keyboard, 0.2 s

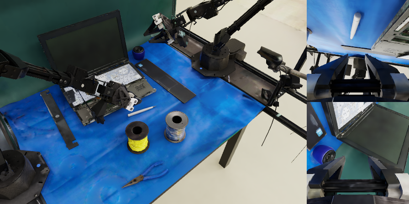R -20 592 933, -87 47 -13, -42 -86 -30, 45. L -63 683 647, 67 66 33, -56 17 81, 28. Camera 747, 0 73 68, 100 0 0

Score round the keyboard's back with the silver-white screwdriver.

L> d14 f2 i2 e2 j2 x1
